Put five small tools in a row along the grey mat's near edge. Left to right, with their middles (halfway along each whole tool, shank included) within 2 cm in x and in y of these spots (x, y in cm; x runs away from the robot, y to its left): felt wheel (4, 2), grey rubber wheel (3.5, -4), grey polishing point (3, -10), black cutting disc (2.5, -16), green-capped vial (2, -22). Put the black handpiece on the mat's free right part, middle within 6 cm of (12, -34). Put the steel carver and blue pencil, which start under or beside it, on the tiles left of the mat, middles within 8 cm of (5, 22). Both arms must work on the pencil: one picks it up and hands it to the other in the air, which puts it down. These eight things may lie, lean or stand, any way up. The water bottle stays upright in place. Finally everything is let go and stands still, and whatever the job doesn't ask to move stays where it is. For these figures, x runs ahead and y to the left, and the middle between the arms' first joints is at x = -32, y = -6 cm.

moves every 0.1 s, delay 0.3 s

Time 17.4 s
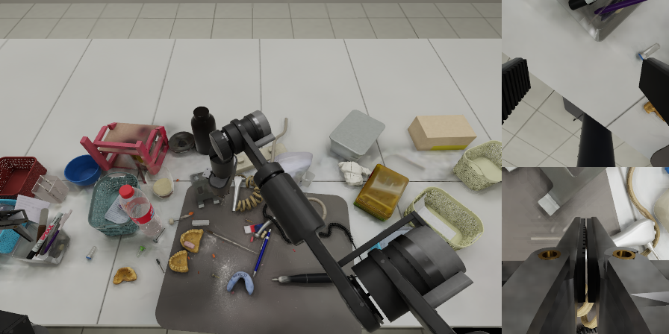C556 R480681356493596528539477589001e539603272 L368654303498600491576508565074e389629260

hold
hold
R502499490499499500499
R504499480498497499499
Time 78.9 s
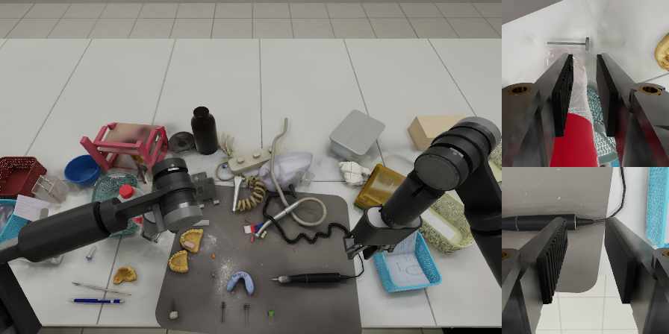C556 R560660303502600500600498500027e612615259 L437675322464593507460492409018e397603277

hold
L500507499
L500514498
L498521497e506521488
L497524497499501501500e507526485
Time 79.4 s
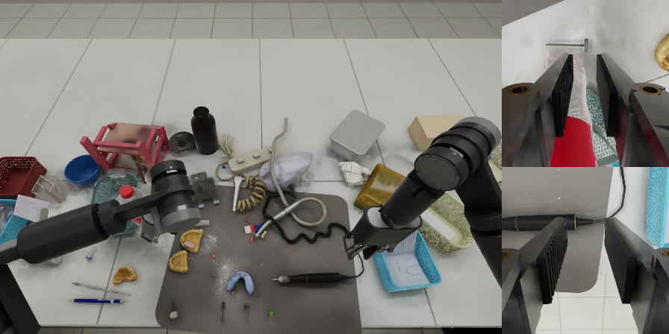C556 R560660303502600500600498500027e612615259 L437676322465593508459492409018e396605276

L498525494
L497520497
L496514499e502516490
L496510500e503516489
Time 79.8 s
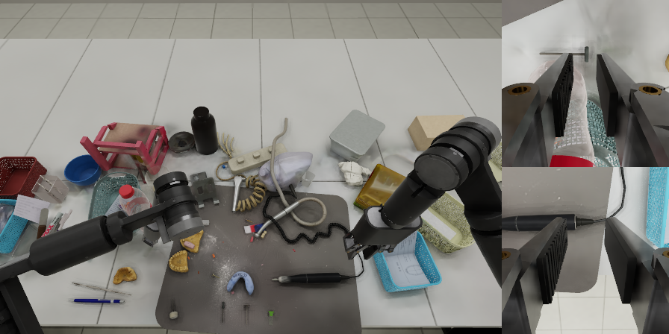C556 R560660303502600500600498500027e612615259 L435684322464593508458491410018e398612272

L500509497
L499505498
L499502500
L500502500e503507494
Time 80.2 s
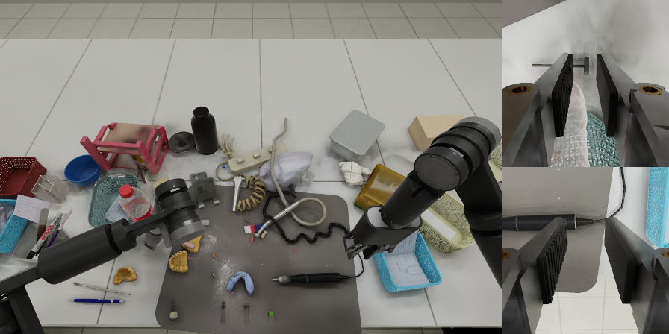C556 R560660303502600500600498500027e612615259 L434689322464593508458491410018e398617269

L500501500500500500482e503507495
L502502497500500499482
L500500500500500500491
hold
